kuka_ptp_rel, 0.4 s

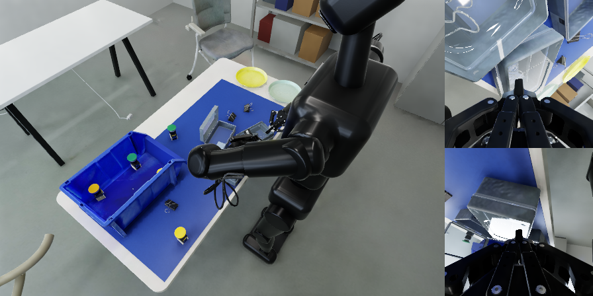R joints 26 -52 1 118 25 -10 15, 222 -118 79, 41 61 -68, -91 31 -27, 0. L joints -60 16 22 -108 -29 29 -18, 247 -29 79, 32 -63 -71, 77 -26 58, 0. Camera -49 608 957, 35 -48 -80, -81 -59 0

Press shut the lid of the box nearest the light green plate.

R: PTP_REL {A1 0.23, A2 -0.12, A3 0.25, A4 0.24, A5 0.27, A6 -0.08, A7 -0.04}
L: PTP_REL {A1 -0.28, A2 0.31, A3 -0.09, A4 -0.33, A5 -0.09, A6 0.07, A7 0.03}
